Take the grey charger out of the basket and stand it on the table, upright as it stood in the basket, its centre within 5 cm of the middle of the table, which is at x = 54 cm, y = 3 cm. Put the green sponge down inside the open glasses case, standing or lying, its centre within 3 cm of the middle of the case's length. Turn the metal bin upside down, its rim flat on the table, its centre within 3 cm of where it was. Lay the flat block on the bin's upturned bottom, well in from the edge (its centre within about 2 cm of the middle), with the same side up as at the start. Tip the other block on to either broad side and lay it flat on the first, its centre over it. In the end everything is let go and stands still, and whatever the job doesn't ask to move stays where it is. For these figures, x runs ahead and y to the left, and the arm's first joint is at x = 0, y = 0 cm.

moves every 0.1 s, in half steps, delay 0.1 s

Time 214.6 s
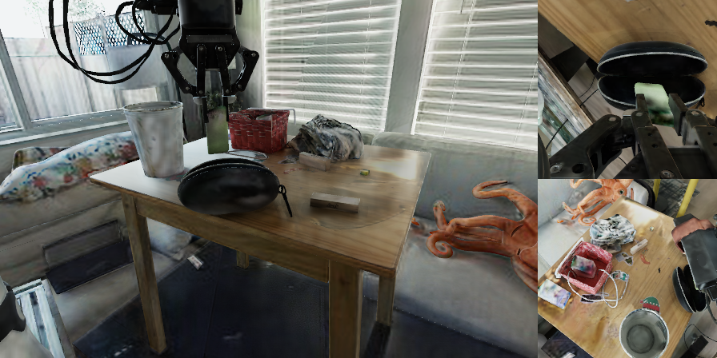C522 R475524367500600499598500520026e376443300

hold
hold
hold
hold
hold
R500518500
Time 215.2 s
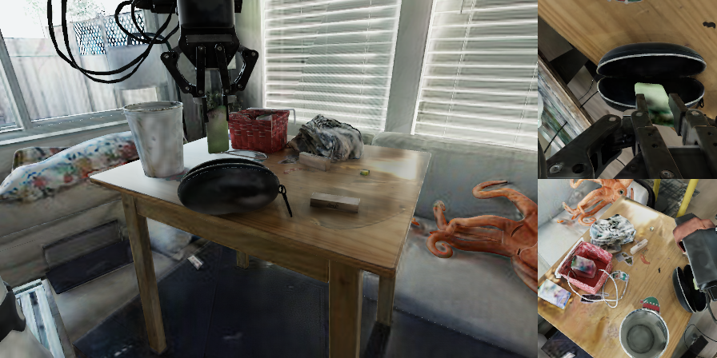C522 R475524367500600500598500520026e375443299

R498536498
R498554498
R498564498
R500550498
R500546500
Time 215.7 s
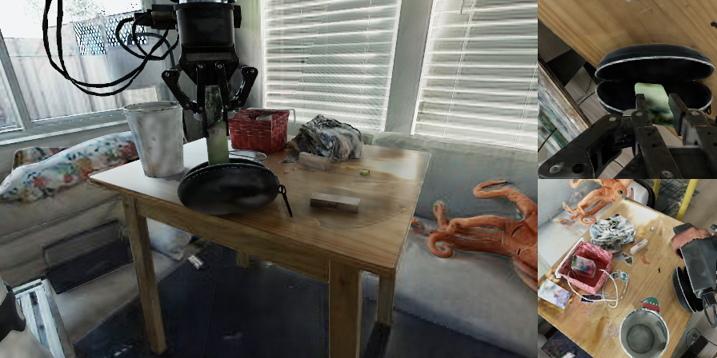C522 R474531367501600500598499521026e375443299

R502542502
R504540504
R504534504
R504530504
R504524504
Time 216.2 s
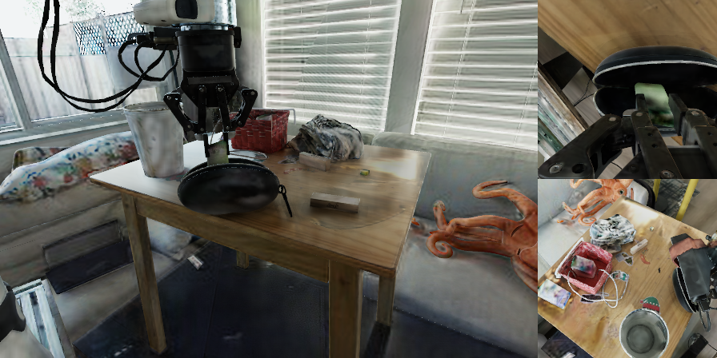C522 R474538366501600501598499521026e376442300

R504524504
R504524504
R504524504
R502522504
R502516504
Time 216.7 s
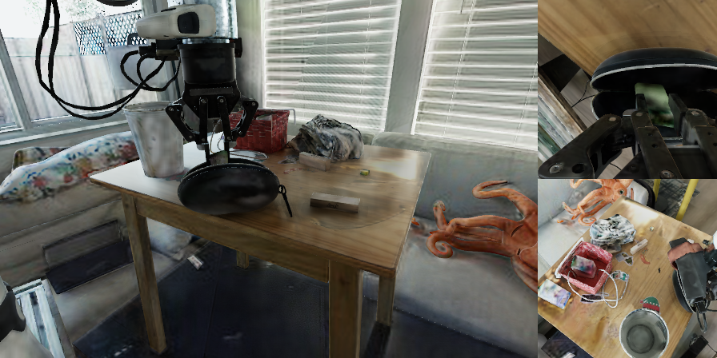C522 R474542366501600501598499520026e377442301

R502510504
R504506504
R504504504
R504504504
R504502504
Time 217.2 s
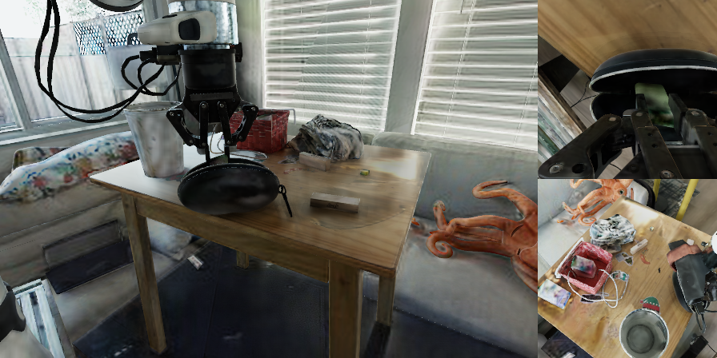C522 R474543366500600500598499521026e378442301

R504500504
R502498502
R502494502
R502494502
R502494502
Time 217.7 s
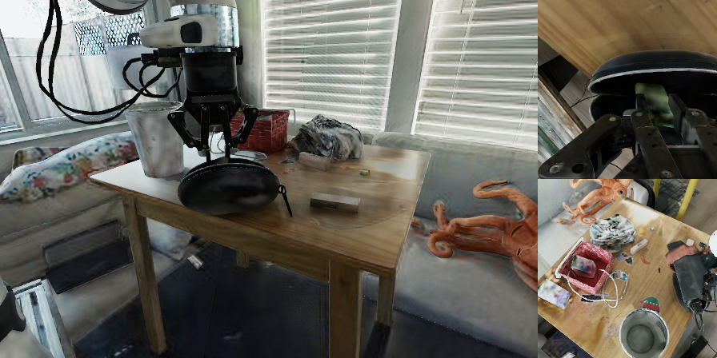C522 R474543367500600500598500521026e379441302

hold
hold
hold
hold
hold
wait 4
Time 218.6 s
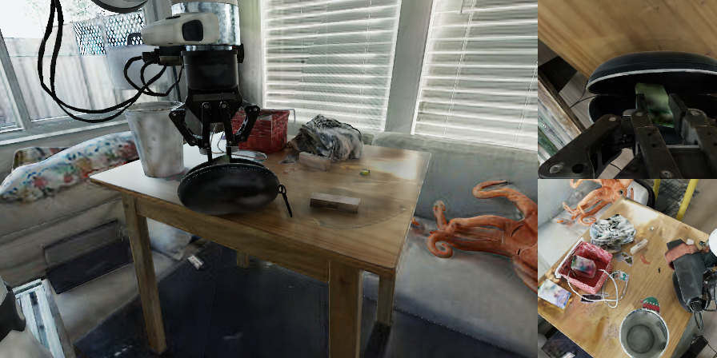C522 R475543367500600500598500521026e379441302

hold
hold
hold
R500500500500498500526
R500500500500498500526
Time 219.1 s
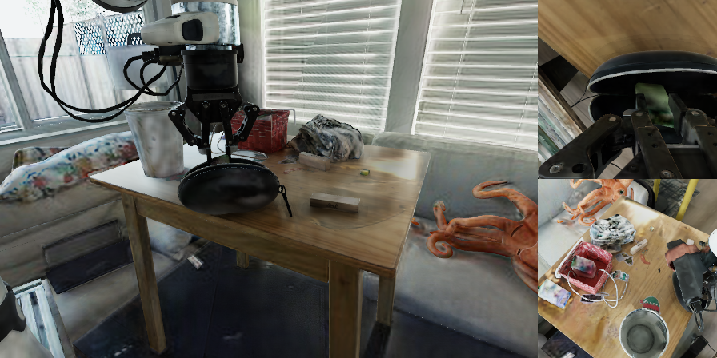C522 R474543367500600500598500521026e379441302

R500500500500498500526
R500500500500500500525
R500500500500500500516
R500500500500500500507
hold
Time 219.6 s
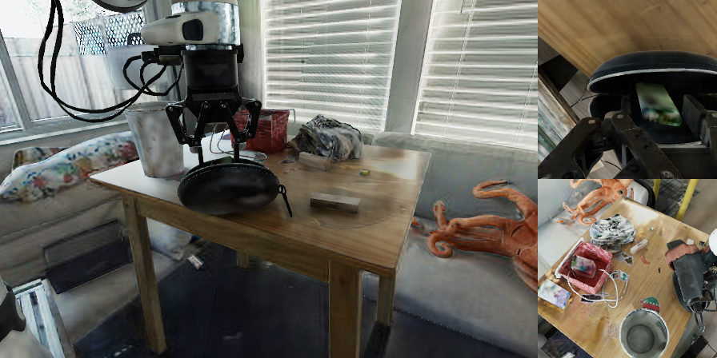C522 R474543367500600500598500521052e379441302

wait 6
R500478500
R502454500
R502432502
R500418502504498500500
R489420515518494501500
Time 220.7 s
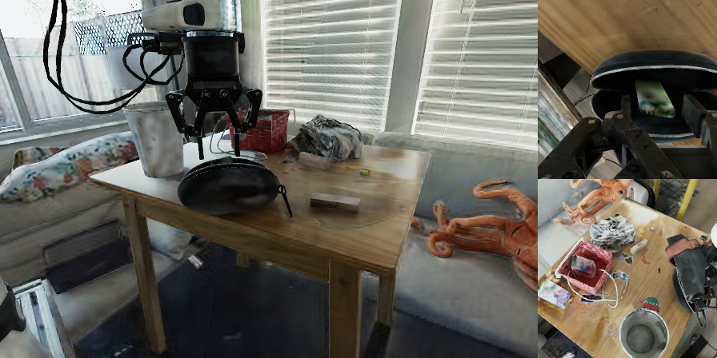C522 R475537367499600499598501522052e378441302

R478426529530488506500
R467436546538486508500
R456442561538486508500
R452452565534486508500
R447458573532488508500
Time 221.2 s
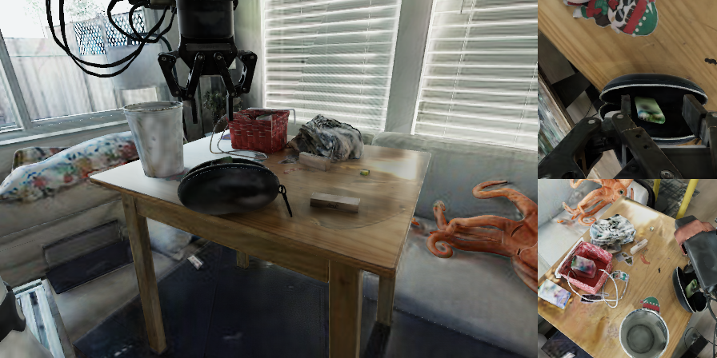C522 R471525375495598517596501528052e375443297

R447462575531488510500
R447464579531488510500
R462476554524492508500
R464480556524492508500
R464482560526492508500
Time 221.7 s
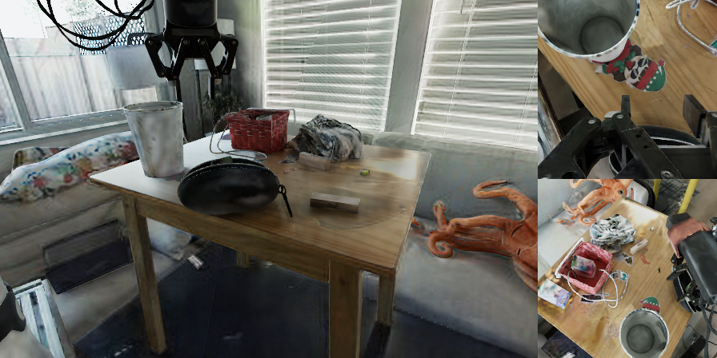C522 R462518388487594532593501536052e376444293

R464484566528492508500
R472488554522494505500
R477498547522494505500
R481506541522494507500
R483512539522496507500
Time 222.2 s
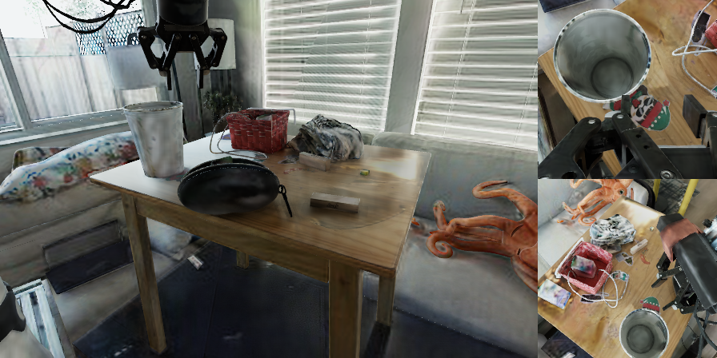C522 R456514398479588544591501542052e378444291

R488518533518496507500
R488520527516498505500
R493520522512500503500
R493524518512500505500
R495526514514500505500
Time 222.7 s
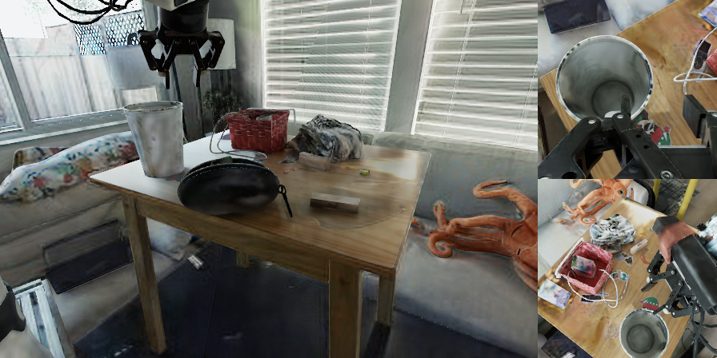C522 R453514403474582551589500545052e381444290

R495530512514498505500
R497532510514498505500
R498528506510500505500
R500522504506502502500
R500518504
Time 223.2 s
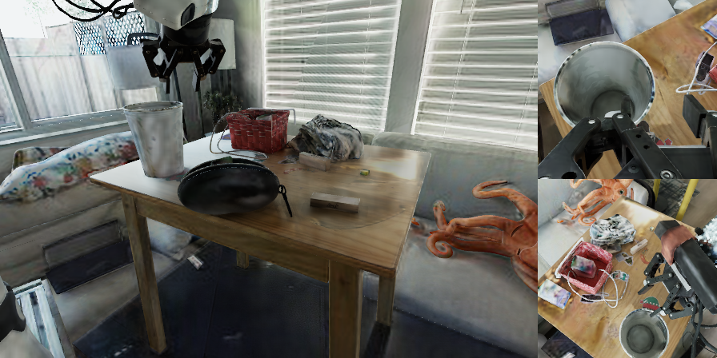C522 R452516405469577556588500548052e383443289

R500516504
R500516504
R498514502
R498510500
R498504498
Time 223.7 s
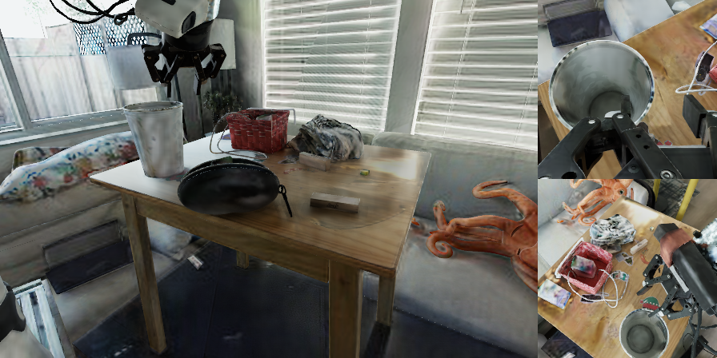C522 R452518406470577557588500547052e385443289

hold
R500496498
R498496498
R498496498
R498496498
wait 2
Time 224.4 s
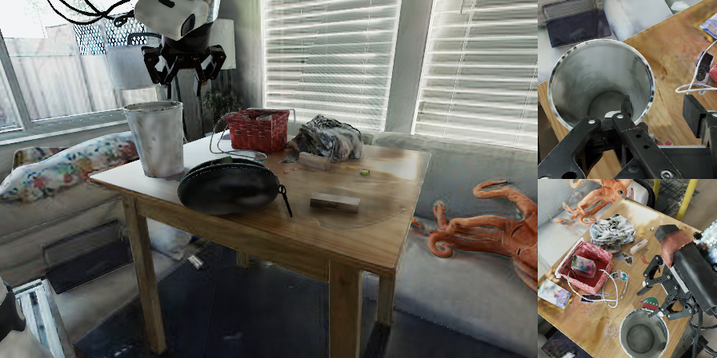C522 R452518406470577557588499547052e385443288

hold
hold
hold
hold
R495512510498500500488
R491524517498500500488
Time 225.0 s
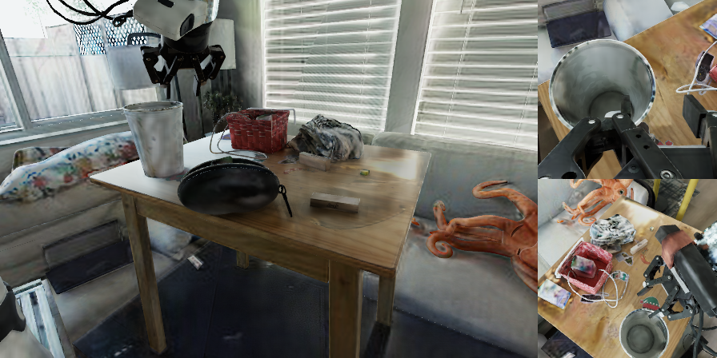C522 R452518405470576557588499547050e384444288

R488532525498500500491
R488536529
R492536530
R496528526
R499524522
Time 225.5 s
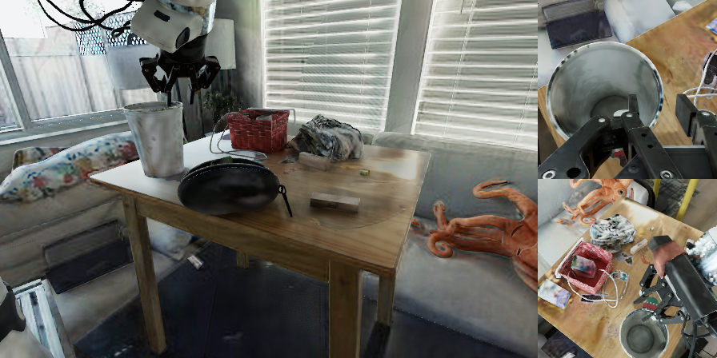C522 R449523408470576557589500546039e385443289

R501522520
R501522520
R499522522
R499524522
R499520518
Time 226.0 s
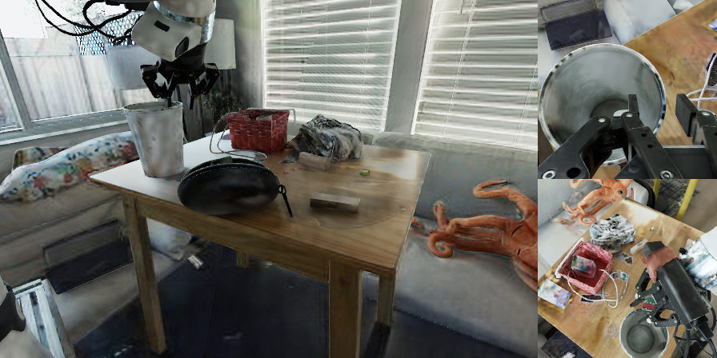C522 R448525410470577557589501545039e387442290

R501516514
R503512512
R505508510
R505508510
R503506508
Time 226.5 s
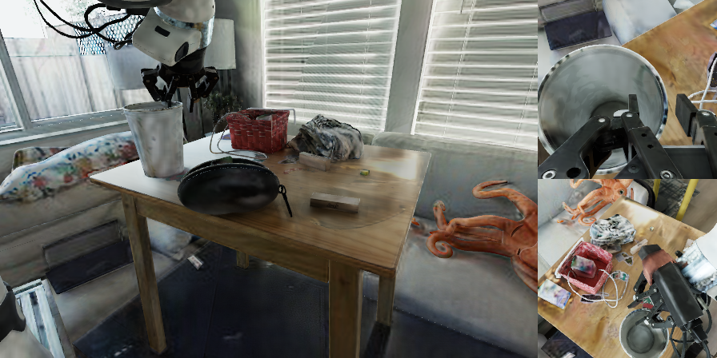C522 R448527411470577557589501545039e388442291

R503504508
R504500506
R504498504
R504494504
R502494502
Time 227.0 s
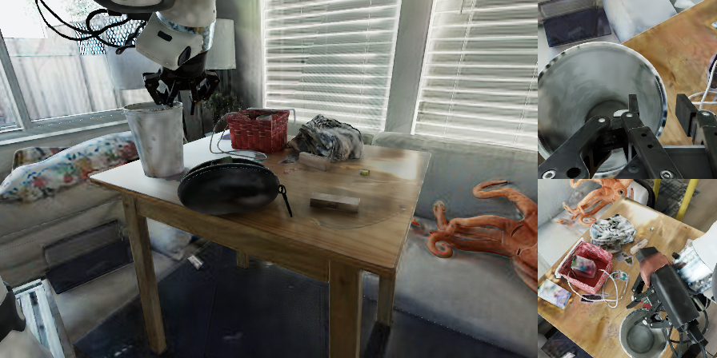C522 R448528412470577556588500547039e388441292

R502494502
hold
hold
hold
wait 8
R498500498500500502460
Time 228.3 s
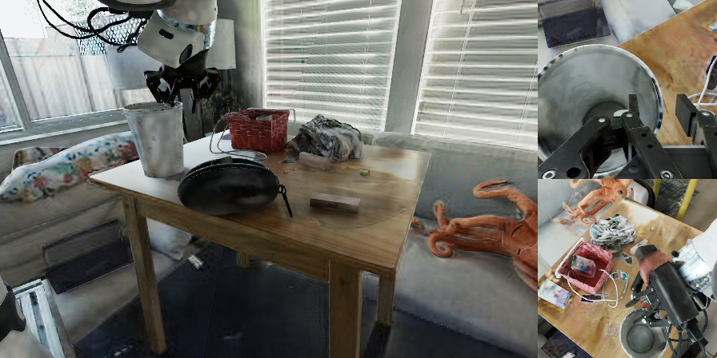C522 R449528413471577557588499547039e389441293

R498500498500500502460
R500500498500502500463
R500500498500502500473
R502500498500502500482
R500500498500502500491
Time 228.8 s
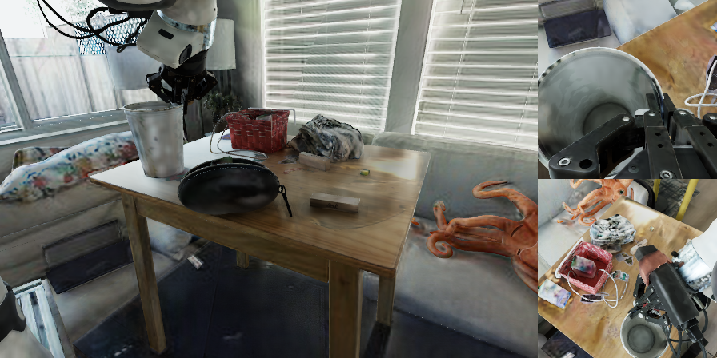C522 R448527413470577556588500547008e389441293

R500500498500502500492
R500500498500502500491
hold
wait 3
R500486498498500498491
R500470498494498496491
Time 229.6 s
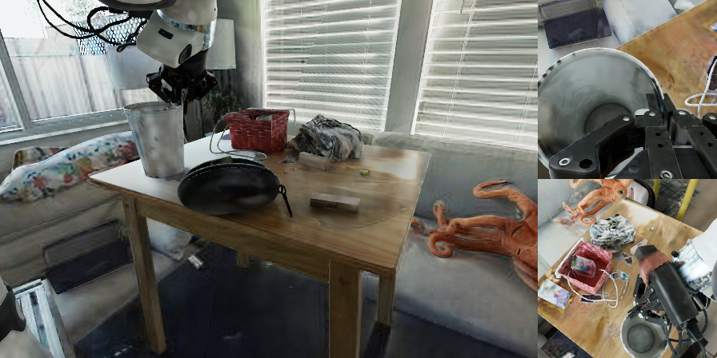C522 R448527413470577556589500546008e388441293

R500468498483494489491
R500470496469490482492
R502476496460488475492
R504484498456486473492
R506490500454486473492
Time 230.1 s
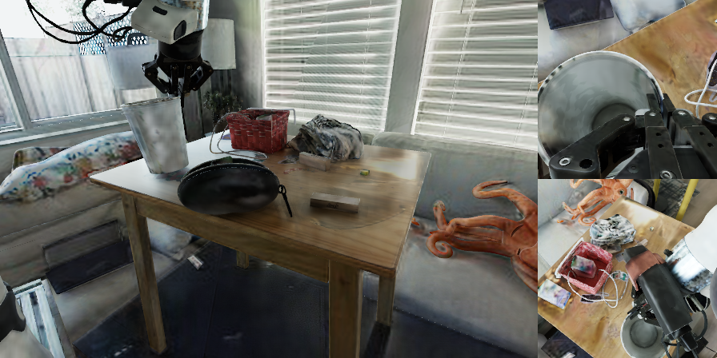C522 R447524412475585546587499550007e387441294

R510496505452486473492
R511500509452486473492
R511502513452486471492
R511504515452486471492
R511504517454486469492
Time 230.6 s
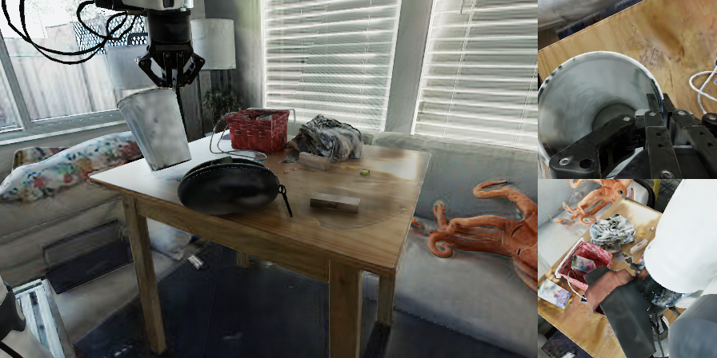C522 R445524413488597519582499557007e386440301

R509506521454486469492
R509506523456486467492
R506510526456486467492
R504512530456486467492
R504514532456486467492
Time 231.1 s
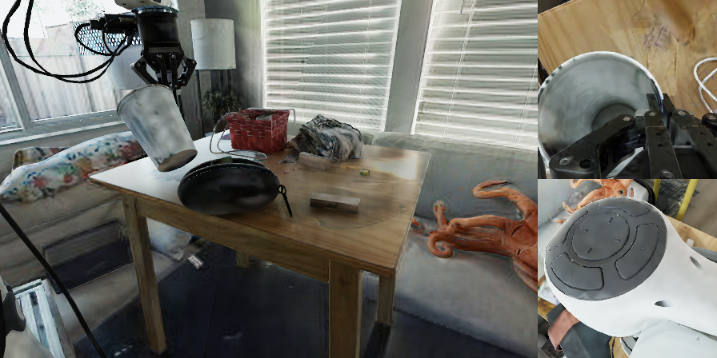C522 R444527415507599493578499563007e389438312

R502516536458484467492
R501522542458484465492
R499524546460484465492
R495532550460486463492
R492536556462486465492
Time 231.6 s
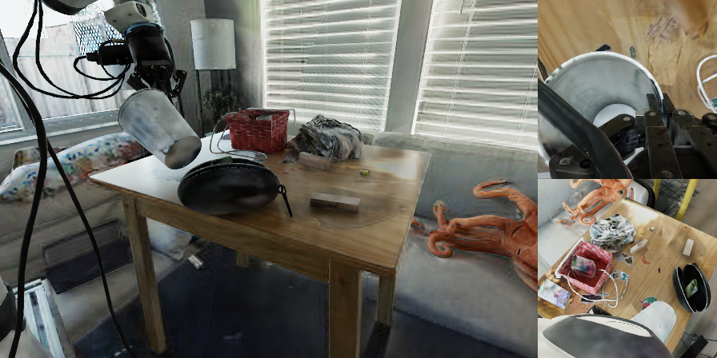C522 R441531418530591470572499569007e396437325

R490542557466486468492
R488544555472488474492
R491540551475490478492
R495530544481492483492
R500522536487492487492
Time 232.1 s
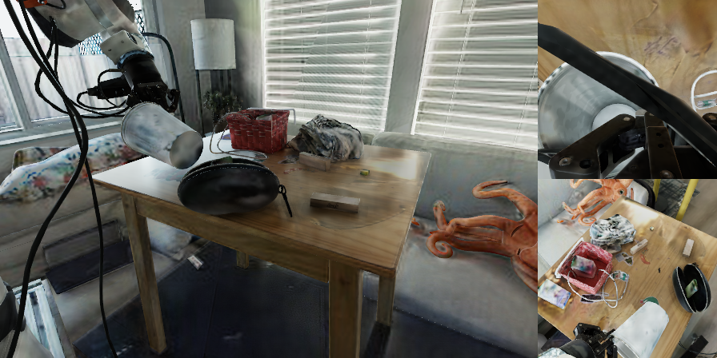C522 R438540424547577457568500573007e407441342

R502516530491494491492
R503510522494494494492
R503508520494494494492
R503508518496494494492
R501508518496494494492
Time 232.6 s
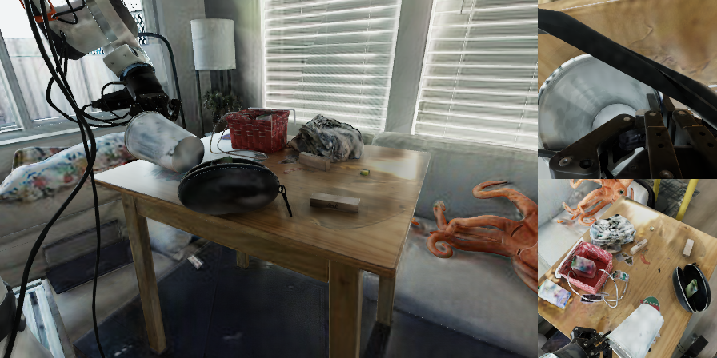C522 R438545426549574454568501574007e411444349

R501508516496494494492
R503504516496494496492
R503504516496494496492
R503502516496494496492
R503502516498494496492
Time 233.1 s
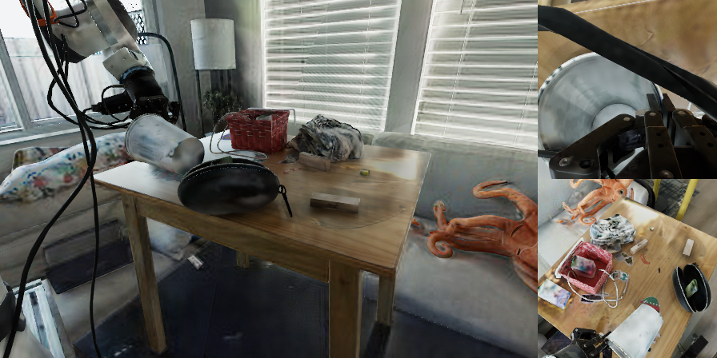C522 R438546426550573454568501574007e411445350

R503502516498494498492
R503502516498494498492
R501500516498494498492
R501500512
R500500506
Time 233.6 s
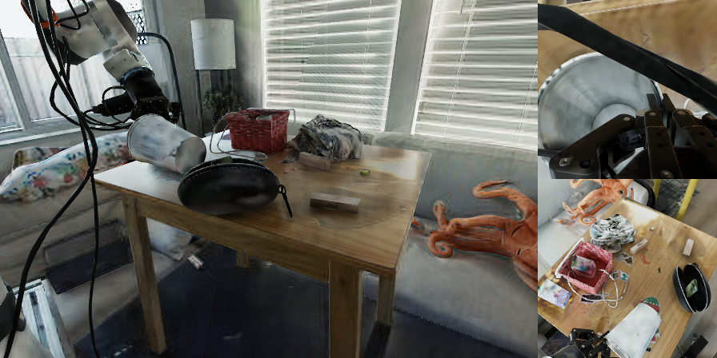C522 R438547428552572454566500575007e412445351

R502498502
hold
hold
hold
hold
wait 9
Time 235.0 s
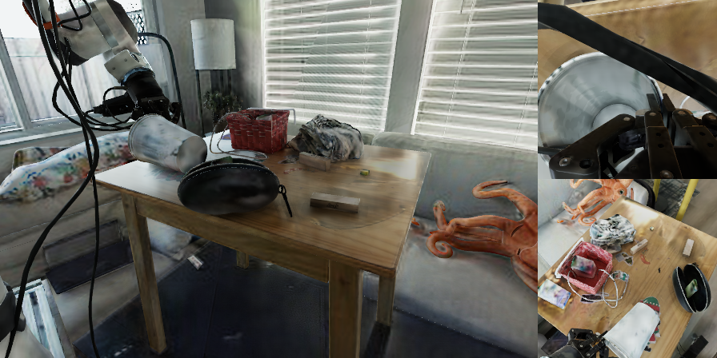C522 R438547428552572454566500576007e412446352

hold
hold
R498498498500500500540
R498498498500500500540
R498498498500500500540
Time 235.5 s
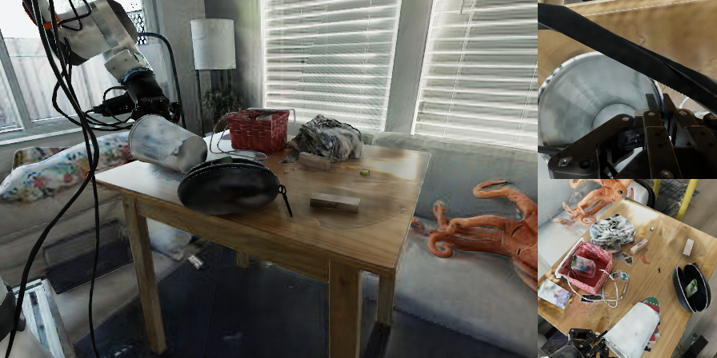C522 R438546428552572454565501576013e412446352

R498500498500500500540
R498502496500500500540
R498504496500502500540
R500504496500502500540
R500504496500502500534
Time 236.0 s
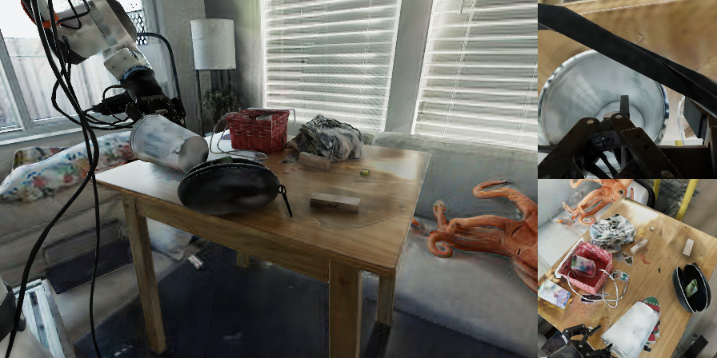C522 R438546429553572455565500576058e412445352

R498504498500500500525
R498504498500500500516
R496504498500500500507
R498504500
hold
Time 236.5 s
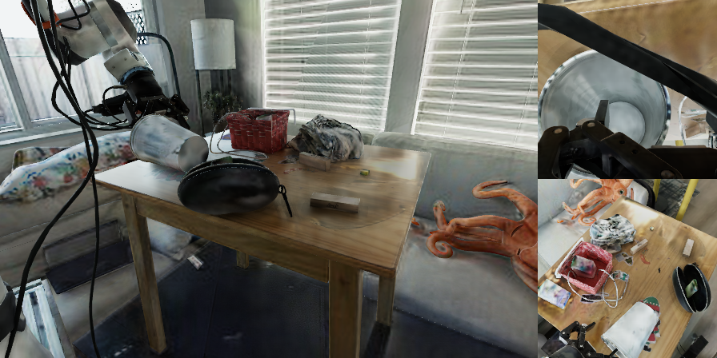C522 R438546428553571454565501576087e412445352

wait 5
R487484513
R474466524
R468438530509502511500
R464414530519502523500
R475408516526502534500
R488408505531500540500
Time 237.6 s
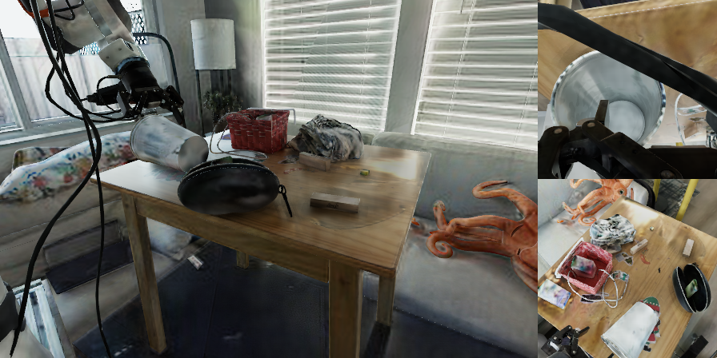C522 R433540432549576457566500575087e410444349

R505424490535498542500
R516444475537496541500
R525466462538496539500
R527480452538496539500
R530492444538496539500
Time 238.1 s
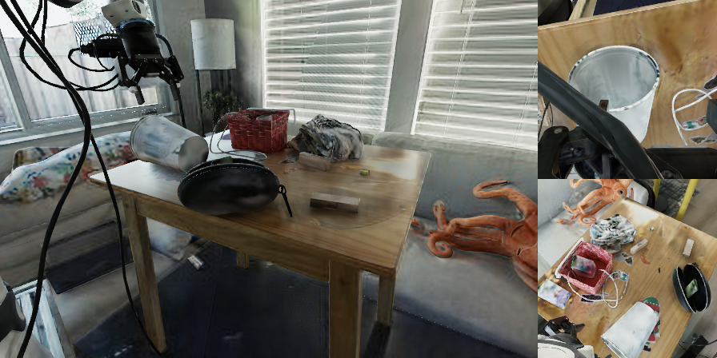C522 R433527431525594476566502575087e401438331

R534498440538496537500
R536506438538498537500
R538510436540498537500
R538518434540498537500
R540522432540498537500
